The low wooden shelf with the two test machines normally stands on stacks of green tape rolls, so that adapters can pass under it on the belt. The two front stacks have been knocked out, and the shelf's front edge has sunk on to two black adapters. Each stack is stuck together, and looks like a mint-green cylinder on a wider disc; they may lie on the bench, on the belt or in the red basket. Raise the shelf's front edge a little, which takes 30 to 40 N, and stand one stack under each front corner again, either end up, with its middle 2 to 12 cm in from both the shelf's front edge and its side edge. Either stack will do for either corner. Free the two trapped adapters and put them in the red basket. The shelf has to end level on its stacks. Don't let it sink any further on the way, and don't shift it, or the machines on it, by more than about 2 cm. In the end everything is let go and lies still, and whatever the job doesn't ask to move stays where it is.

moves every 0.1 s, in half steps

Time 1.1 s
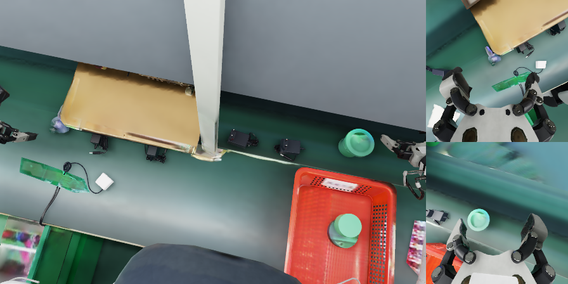C575 R630713315487556582599500516121e604684193 L377704319538581545575502434120e368667215

L505500503e499498504
L520498511496502501500e494488513
L540494517491504504500e488474526
L554492521487504504500e484462537
L560496518483504507500e483452544
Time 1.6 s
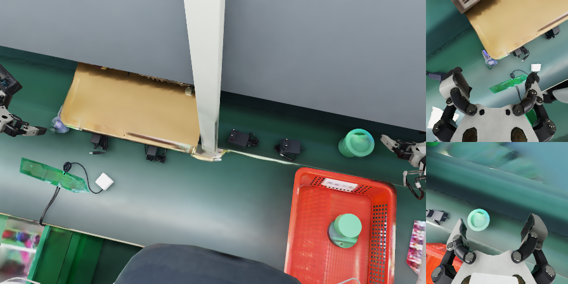C575 R630713315487556582599500516121e604684193 L385704323537584539575498434120e366661220

L557500510480502512500e484440546
L545504500477498516500e484430546
L526508487473492521500e487424541
L504512477474488523500e490420534
L484512468474484523500e492420524
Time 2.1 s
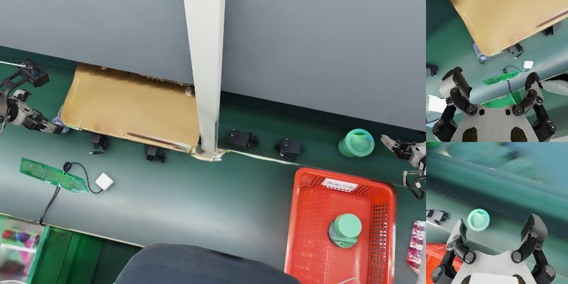C575 R630713315487556582599500516121e604684193 L392705321521595521580496440120e363644230

L469510461476480525500e495422517
L456506459478478524500e497430509
L456504459482480522500e501440504
L460500469489482516500e500454498
L476496482494490509500e500468498
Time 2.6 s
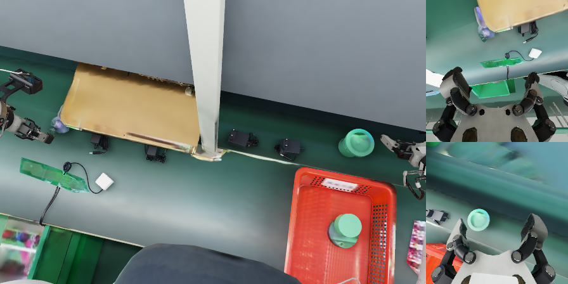C575 R630713315487556582599500516121e604684193 L382707312502600509590502455120e362630232

L488498492497496505500e500484500
L497504492
L499502496
hold
hold
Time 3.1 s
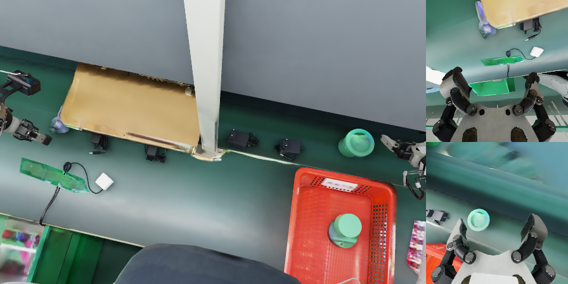C575 R630713315487556582599500516121e604684193 L381707311501600507590503457120e362628232

hold
R486516490493496497500 L505506503508486488469
R470532479485492497500 L509514504518472474469
R458544471479488496500 L491522494519460472479
R456546469479488496500 L503526491522454466500
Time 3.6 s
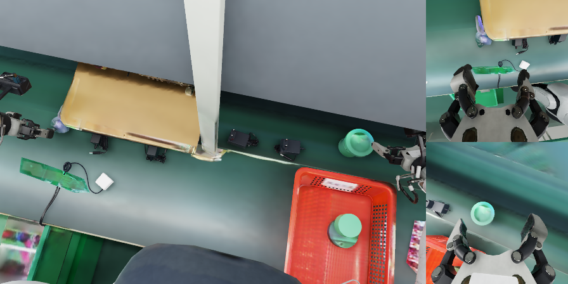C575 R625718312484563576598500520121e605684192 L384709313515597520596491472090e364614230

R454546468479488494500 L504524497526452463500
R454548468479488494500 L506526497526452461500
R459540473481488495500 L507528495525452459500
R465534476485490497500 L509526494525452459500
R481518487491496497500 L509528494525452459500
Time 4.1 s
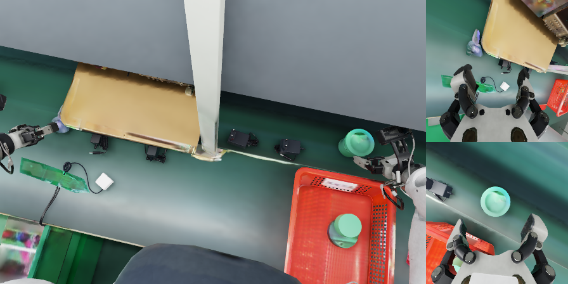C575 R615729305481576562595500530121e605685190 L387714315532575558588454510090e364610224

R493508495 L511528496525452459500
L515530493525452459500
L515530495525452459500
L515532495525454457500
L515530495527454457500
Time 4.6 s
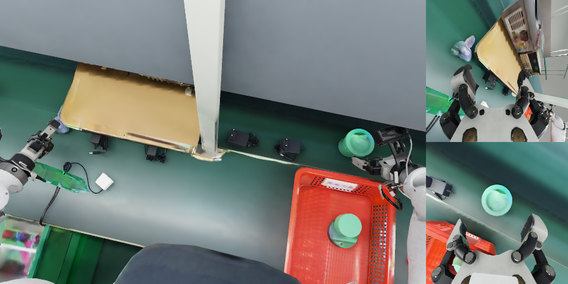C575 R615730304481577561595500530121e605685190 L390718317523544587556421525090e362622226

L513534494525452459500
L515534495525452457500
L518540501527454457500
L517548505527452457500
L519548507520462466500
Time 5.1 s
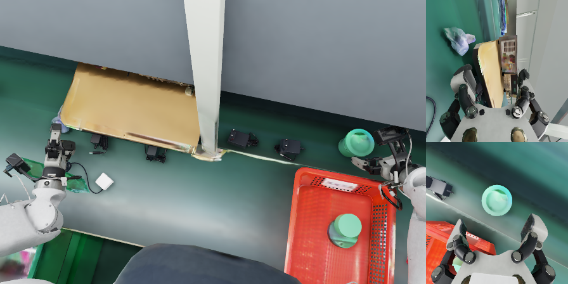C575 R615730304481577561595500530121e604685190 L393727318494517598512402518090e363646232

L518542509516472475500
L505522507508486486500
L502510502
L494500499
L496500499
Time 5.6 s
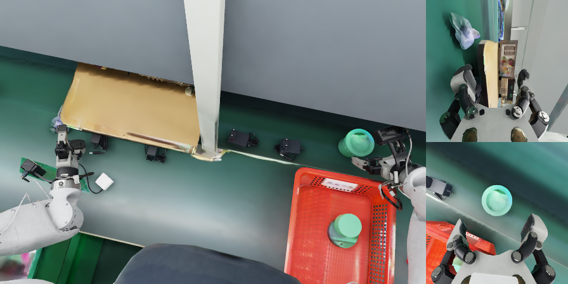C575 R615730304481577561595500530121e604685190 L395730319487513598502401513090e367657233

L496502499
L496502499
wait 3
L502514512
L504530524
L511522537
L509506541
L508496531
